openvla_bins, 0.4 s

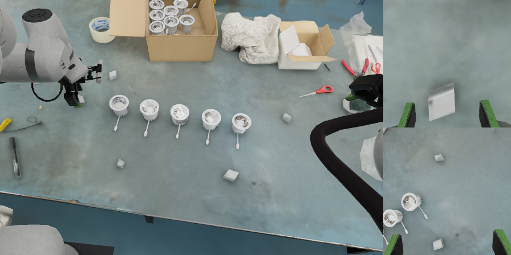R 359 -30 570, 0 2 100, 70 71 -2, 86. L -395 -107 966, -7 49 87, 14 87 -47, 62. Camera 848, 7 -49 -87

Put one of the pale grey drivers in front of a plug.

128 128 128 128 128 128 255 128 129 129 128 128 128 184
